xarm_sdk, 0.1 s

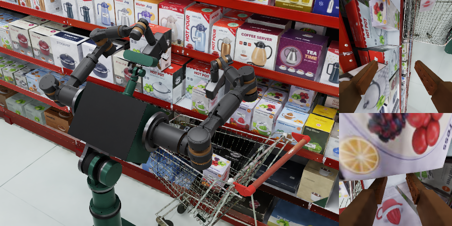R 784 -134 156, 47 16 -87, 88 0 48, 25. L 602 91 356, 44 -7 -89, -90 -1 -44, 51. Base. Head 0 30. Camera -825 -908 1237, 69 46 -56, 56 -83 0
right.set_servo_cartesian([784.4, -134.2, 155.5, 151.3, -8.0, 94.2])
right.set_gripper_position(299)
left.set_servo_cartesian([601.7, 91.4, 356.5, -153.7, -3.8, -91.3])
left.set_gripper_position(603)
base.move(0.0, 0.0, 0.0)
head.move(0.0, 29.9)

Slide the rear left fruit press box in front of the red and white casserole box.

right.set_servo_cartesian([785.2, -124.9, 155.3, 151.2, -8.5, 94.4])
right.set_gripper_position(291)
left.set_gripper_position(585)
